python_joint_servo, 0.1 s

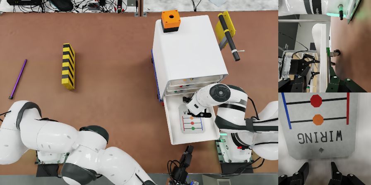R joints 57 -30 0 -175 -20 150 -103, 192 -275 127, 20 0 -98, 3 100 1, 49. L joints -101 70 -25 -70 113 80 -44, -64 -243 114, 88 -48 -1, -1 0 -100, 40. Camera -98 20 1039, 36 0 -93, -1 -100 -1
right.servo_j([0.992, -0.529, 0.003, -3.059, -0.356, 2.626, -1.802])
right.gripper.move(0.049)
left.servo_j([-1.761, 1.230, -0.442, -1.214, 1.971, 1.390, -0.769])
left.gripper.move(0.040)

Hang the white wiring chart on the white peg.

right.servo_j([1.108, -0.525, -0.074, -3.065, -0.381, 2.599, -1.742])
right.gripper.move(0.050)
